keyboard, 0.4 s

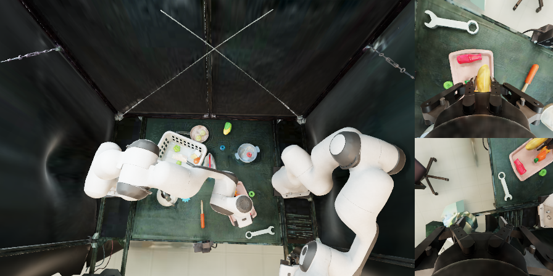R 344 1156 -190, 0 100 0, 20 0 98, 85. L 130 1293 73, -2 100 -1, -94 -2 -33, 32. Camera 1377, -1 94 35, 100 1 0

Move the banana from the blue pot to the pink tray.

L> a6 f14 w4 x32
